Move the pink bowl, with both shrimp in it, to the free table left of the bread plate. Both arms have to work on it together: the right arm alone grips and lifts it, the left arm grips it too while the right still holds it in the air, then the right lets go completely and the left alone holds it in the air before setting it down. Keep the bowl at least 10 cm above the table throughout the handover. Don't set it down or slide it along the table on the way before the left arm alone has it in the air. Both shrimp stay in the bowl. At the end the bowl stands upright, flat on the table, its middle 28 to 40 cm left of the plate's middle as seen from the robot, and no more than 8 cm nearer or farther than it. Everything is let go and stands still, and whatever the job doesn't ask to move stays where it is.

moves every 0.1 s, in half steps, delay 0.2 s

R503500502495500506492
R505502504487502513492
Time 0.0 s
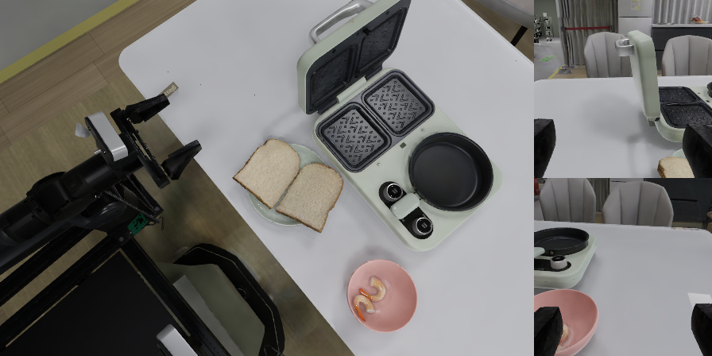C576 R553649197573516566568496426084 L468641307582500558558504418083

R510502507479502524488
R514490511475502529491
R519480517474502530488
R521480521473500532491
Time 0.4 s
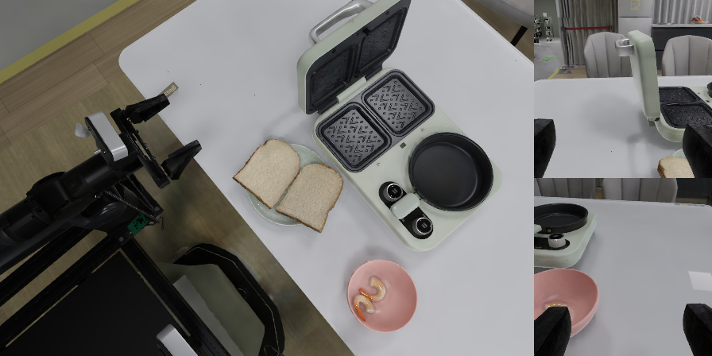C576 R554653198570534563568497427068 L468641307582500558558504418083

R523486526473498532488
R522490530474498533491
R523494533475496536488
R523496536475494536491
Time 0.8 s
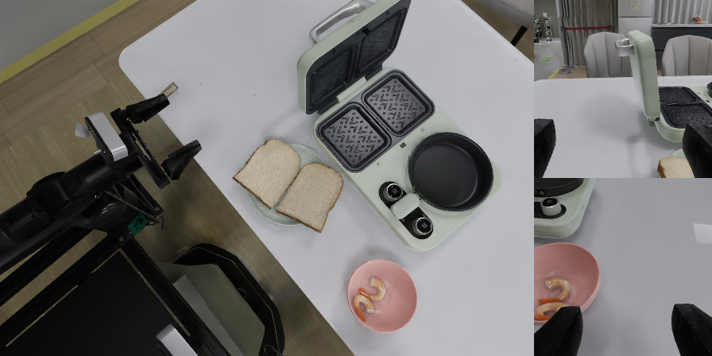C576 R556654201560558556569498428053 L468641307582500558558504418083

R522502540476492537488
R523506543478492539491
R521512544481492541500
R520514543482490539500
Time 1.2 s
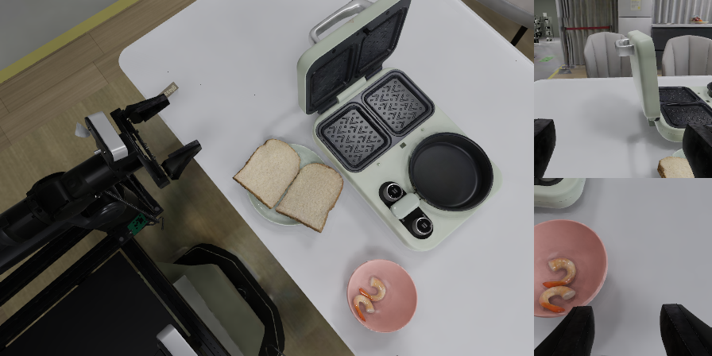C576 R559657206542578547572503430037 L468641307582500558558504418083

R511506531489492527500
R506504528492492524500
R505502526494494524500
R503500525494494524500
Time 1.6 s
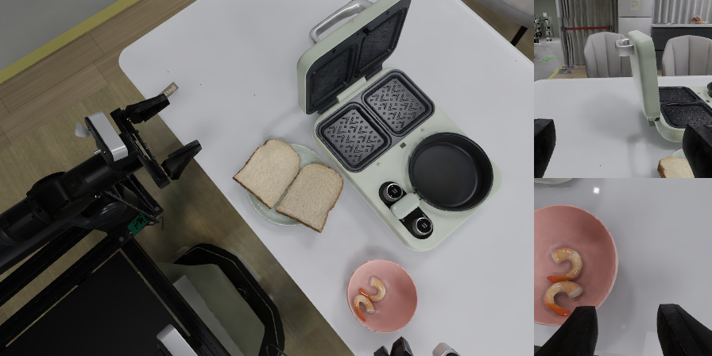C576 R562662212525588540573510433036 L468641307582500558558504418083

R501498521497494520500
R496490515499494514500
R496488512500494513500
R495488514500494513500
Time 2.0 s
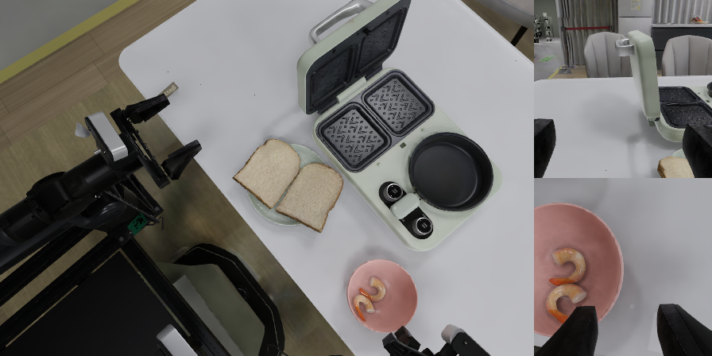C576 R564666215515592536573515434036 L468641307582500558558504418083

R495490514499496514500
R492490514501496516500
R493488512501496516500
R490482510501496511500
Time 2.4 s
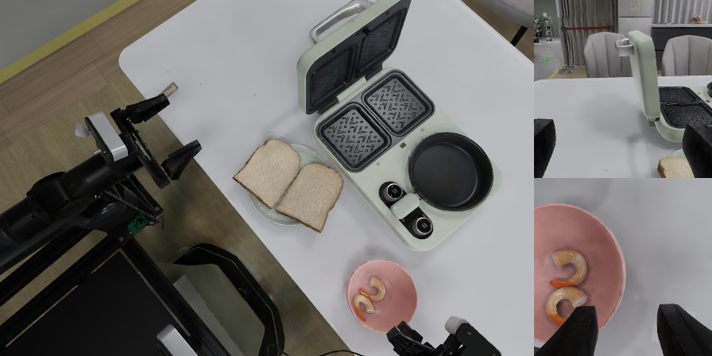C576 R565668217509593535573517434036 L468641307582500558558504418083

R488478506502496507500
R488474503504496505500
R486474502504496505500
R486474502504496505500
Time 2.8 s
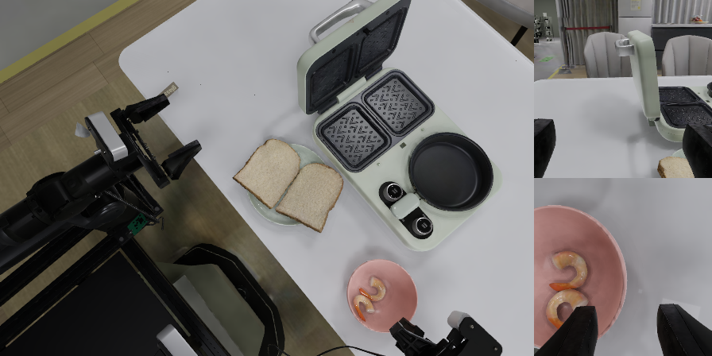C576 R565669218506594534573519435036 L468641307582500558558504418083

R486474502504498505500
R489478501
R492484501
R494490501
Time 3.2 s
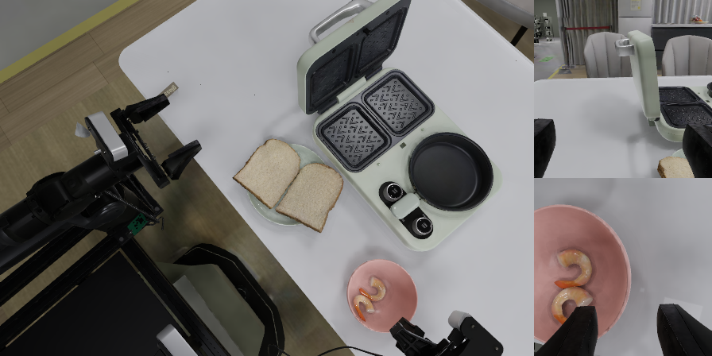C576 R565667218504594535573521435036 L468641307582500558558504418083

R496496499
hold
hold
hold
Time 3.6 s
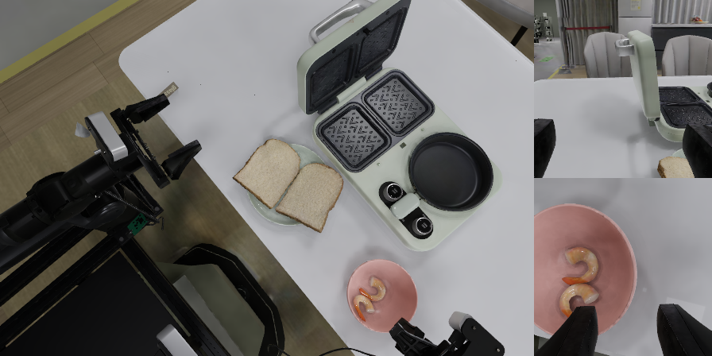C576 R564666218504593536574521436036 L468641307582500558558504418083

hold
R506512502
R512522507
R519540512
R519550515
R514542511
R507538510498498499493
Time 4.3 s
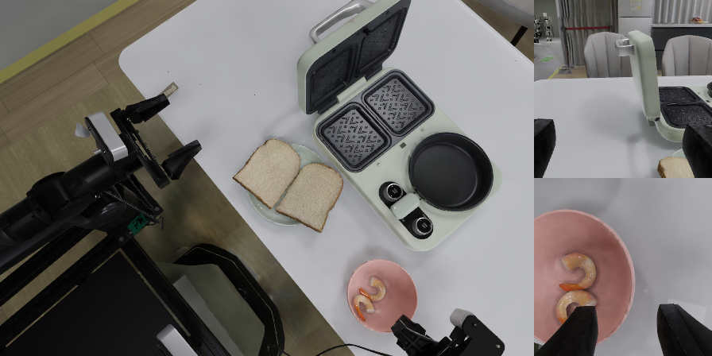C576 R566670220504593536573522435036 L468641307582500558558504418083

R501536511498496499493
R500534510
R498532509
R497524508
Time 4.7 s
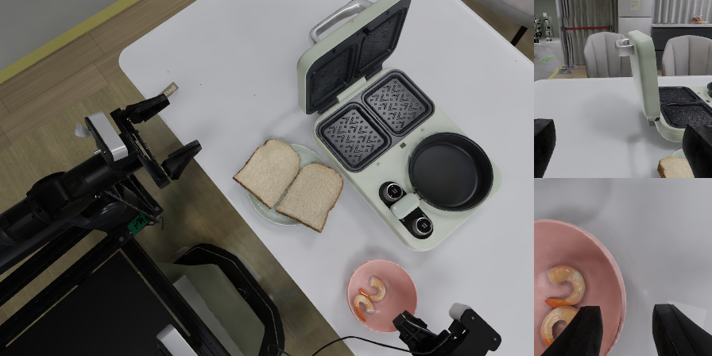C576 R568674221504593536573522435030 L468641307582500558558504418083

R495522506
R495524506
R495526506
R495524506
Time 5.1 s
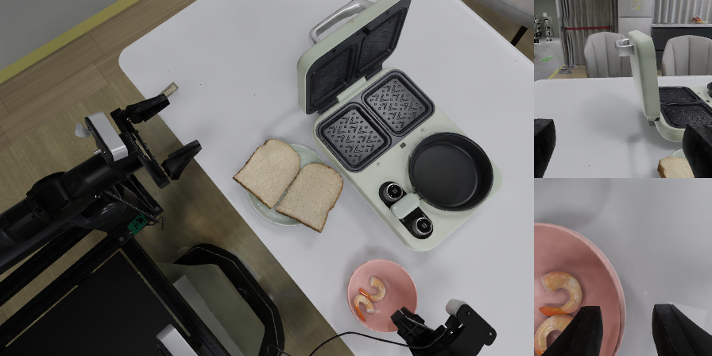C576 R568677222504593536573522435030 L468641307582500558558504418083

R495518504497498500487
R494512501497498500487
R494508501497498500494
R494508501
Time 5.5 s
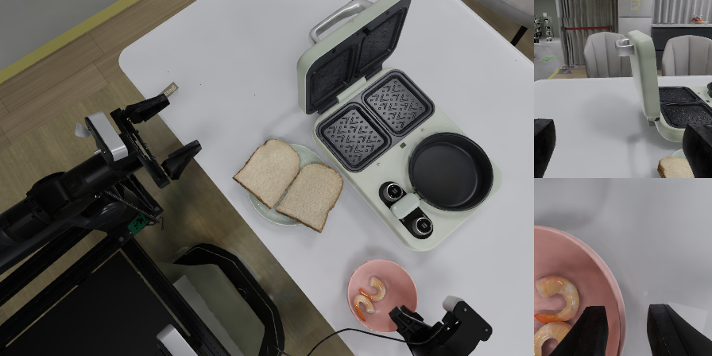C576 R568679223504593536573522435018 L468641307582500558558504418083

R494508501
R496508499
R497506498498498499482
R497504498500498500482
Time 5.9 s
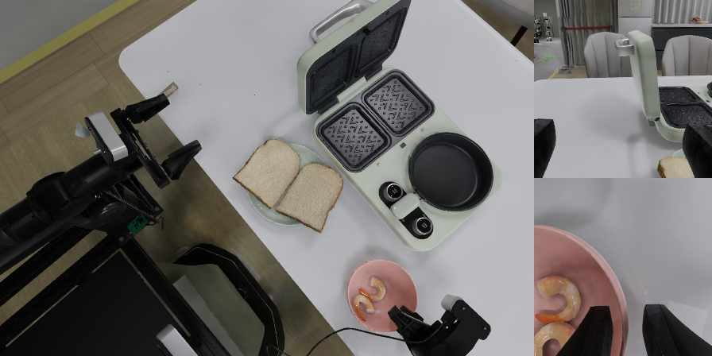C576 R568680224504593536573522435018 L468641307582500558558504418083

R497504498
R497502498
R497502498
hold
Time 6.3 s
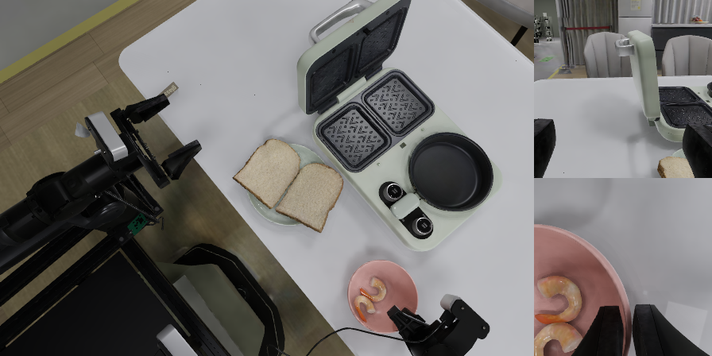C576 R568680224504593536573522435005 L468641307582500558558504418083

hold
hold
R497502498
hold
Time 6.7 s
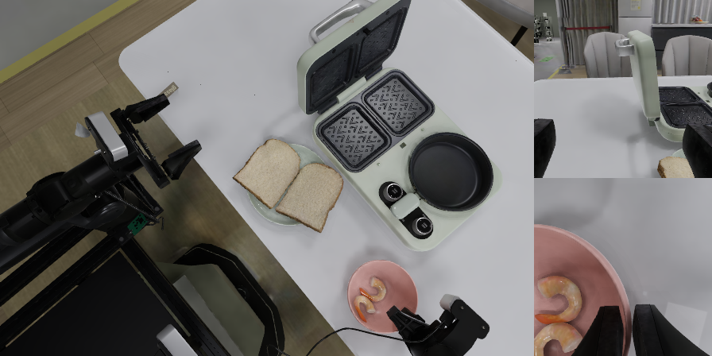C576 R568680224504593536574522436005 L468641307582500558558504418083

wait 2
R498486499 L508492496495504504493
R498468499 L513484493488508506493
R496440502 L527472485479514511489
R500414507 L537456481471518515492
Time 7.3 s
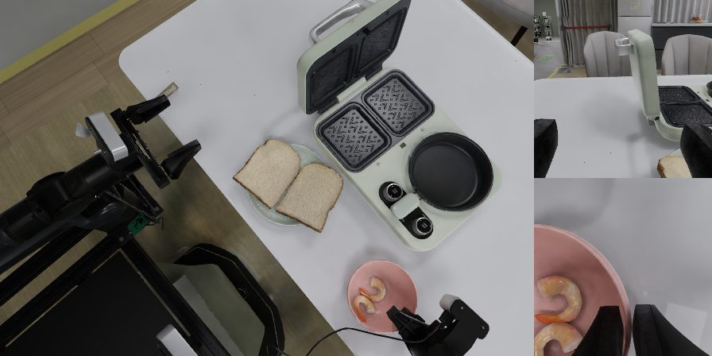C576 R567680223503593535574522436005 L469641307582503557557504418077

R507420513504504495496 L531460486477514510500
R504418518504504495496 L531464486477512510492
R497412523504506495496 L534468486476512512492
R493402525504506495496 L538464484475512513500
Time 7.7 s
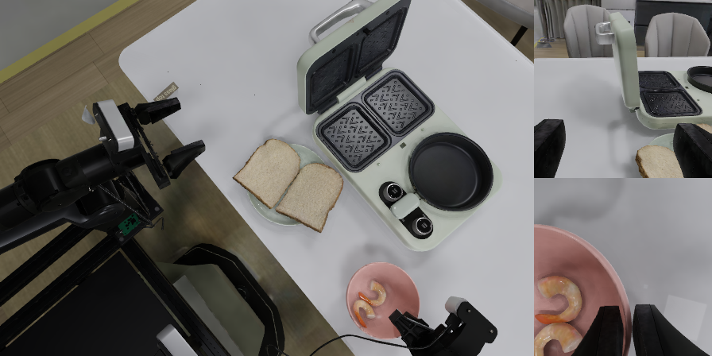C576 R565670223502594534574522436005 L473637304586516549550498413066

R482406534504508495496 L543464483475514513493
R471412541504508495496 L547466481476514514493
R466418544505508496496 L547468481476514514500
R459430549506508495496 L550470478475512516492
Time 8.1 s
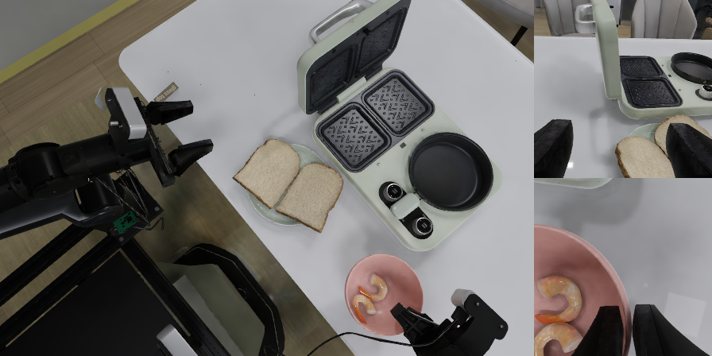C576 R561658227502595533573521435005 L479633301587530540544492410057

R453438555506510495496 L551472476477512517492
R450446558506510495496 L552474475477512517500
R449452559508510493496 L554476473478512519493
R448460564508508493496 L556478470477512520493
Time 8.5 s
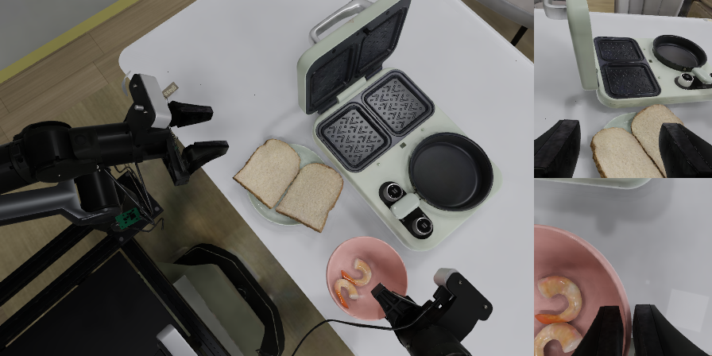C576 R551652234502595531571520433005 L487630298585544529539485409049

R452464562509508495496 L554480469478512519500
R463470555509508495496 L561484461477512523492
R471474551509506495496 L567488453475514526492
R487476540508506493496 L552488462480510520500
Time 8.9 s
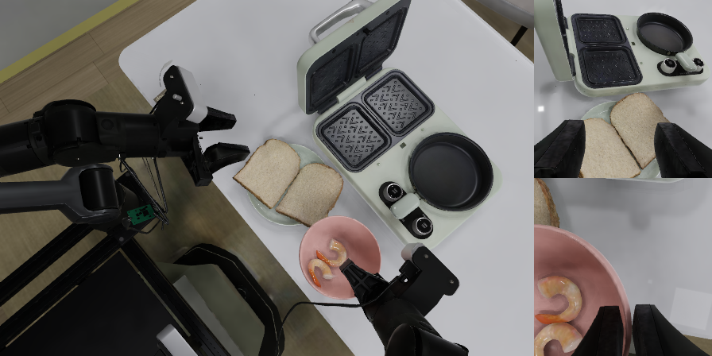C576 R541649241503595531570520431005 L496629293580558518535480408039

R500474530509504495496 L550494458483510519500
R509474522509504495496 L553496450482510524500
R513474520510502493496 L545494454484508521500
R513474520510502493496 L540498455486508522500
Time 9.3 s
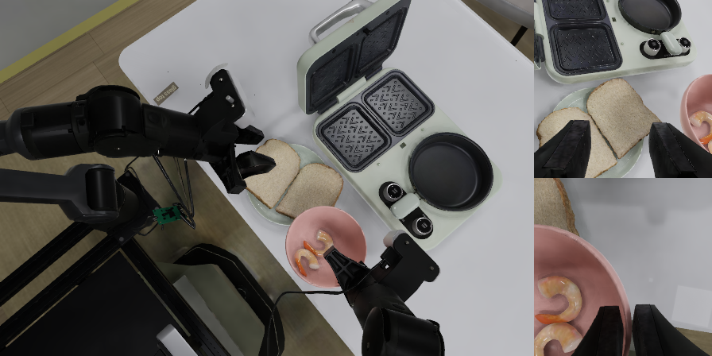C576 R537650244504595530569519430005 L506631287571570507532477408036

R513474520510502493496 L534500456487508520500
R511478516509502495496 L531498456488508519500
R507486513507502498496 L523496460489506514500
R504490508 L513490467490504510500
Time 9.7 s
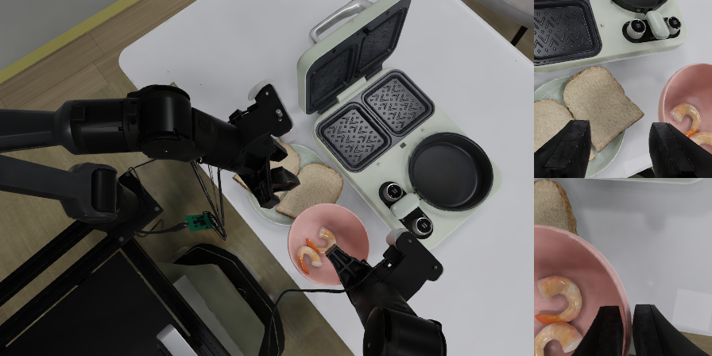C576 R538648245506595532569519430005 L514633281561579500531476408036

R504494505 L506488472491502508500
L502486474492502507500
L500486474492502507500
L500486474494502505500
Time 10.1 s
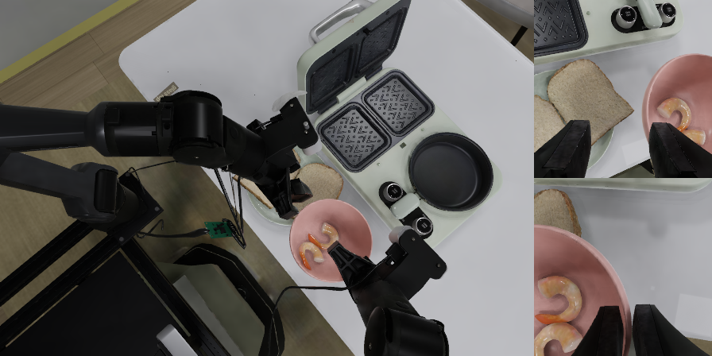C576 R539647246506594533569520431005 L517635277556582497531475408036

L498484476494502505500
L498484476494502505500
L497482480494502505500
L492480484495502504500
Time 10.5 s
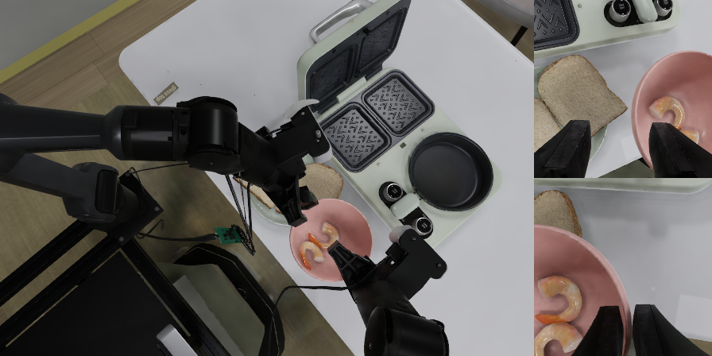C576 R539647246506594534569520431005 L519637275554584495531475408036

L488478486
L487476487
L486476489
L486476489
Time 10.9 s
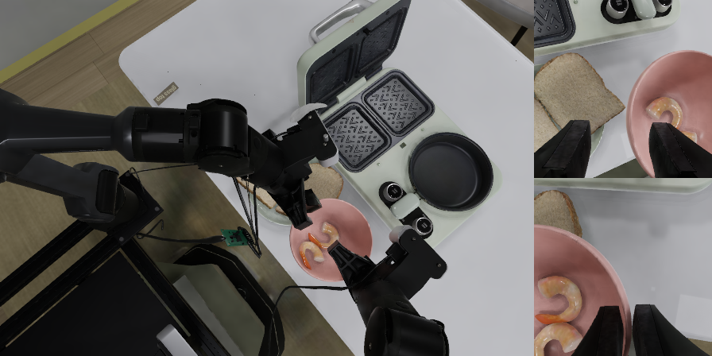C576 R539647246506594534569520431005 L520637274552585495531475408036

L486476489
L487478490
L492482494
L495488496
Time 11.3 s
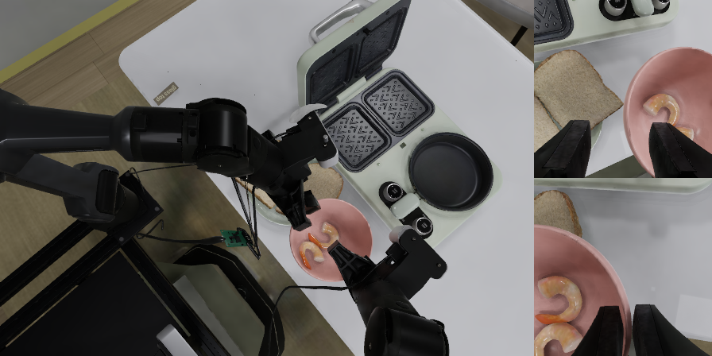C576 R539647246506594534569520431005 L519636273551586493531475408036

L498494499
hold
hold
hold
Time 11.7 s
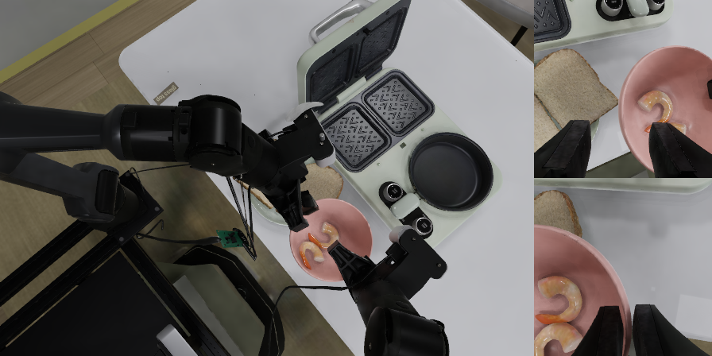C576 R539647246506594534569520431005 L519634273552585493530474408036

L507516500
L517530501
L524542498498500499494
L528548499499500502494
L526546500
L521540499
L514530501
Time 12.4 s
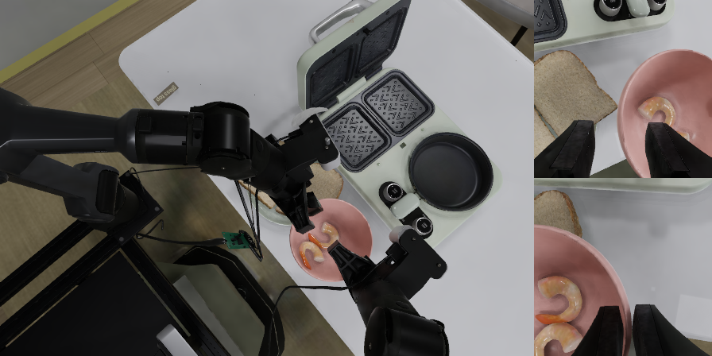C576 R539647246506594534569520431005 L522640272552585492531473409031

L513526500501500498495
L513524500501500498495
L513526500
L513526500
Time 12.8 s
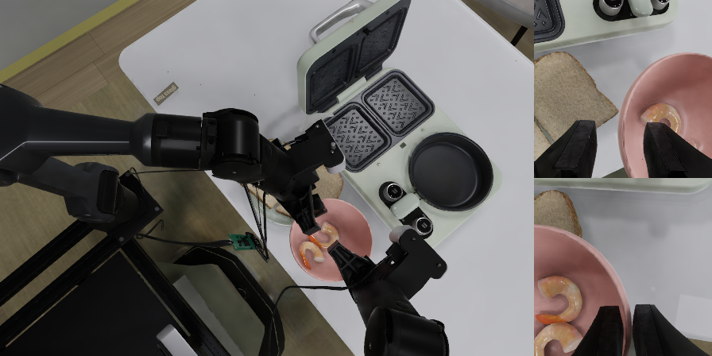C576 R539647246506594534569520431005 L524642272552585492531472409027

L513528500
L510522500
L507516500502500501490
L504512501502500501490
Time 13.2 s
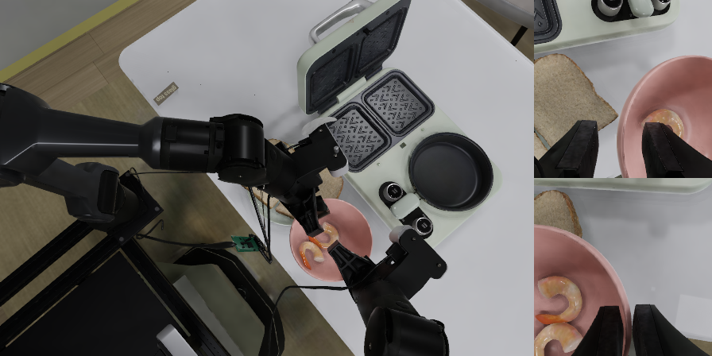C576 R539647246506594534569520431005 L525645272552585492531472409026

L503510502500500500495
L503508502
L503508502
L502508504
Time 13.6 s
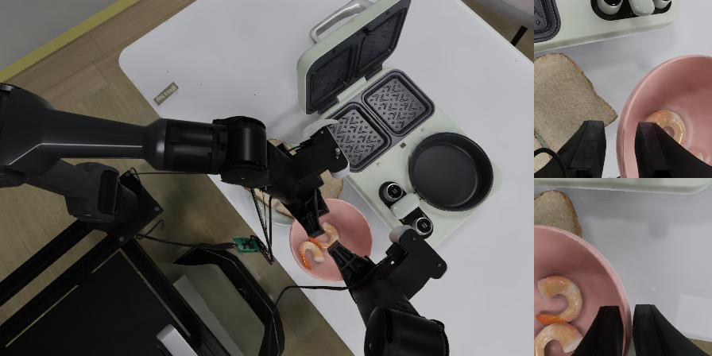C576 R539647246506594534569520431005 L525645272552585492531472409017

L500508503502502501482
L500504503502502501482
L499502502500500500495
L500502500500500500495
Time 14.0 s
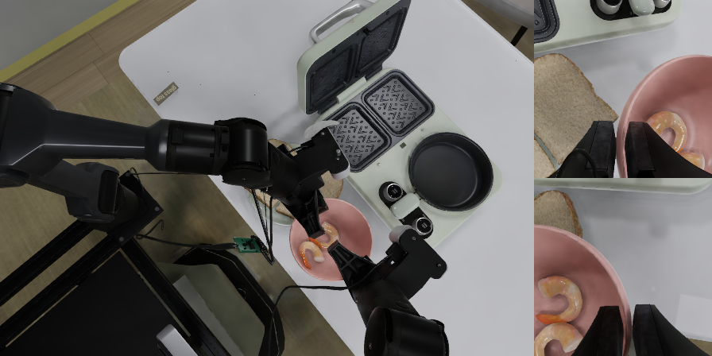C576 R539647246506594534569520431005 L526646272552585492531473409005

L500502500500500500495
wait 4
R500500500500500500528
R498500499500500500528
R498500499500500500519
L503492500
L503492500
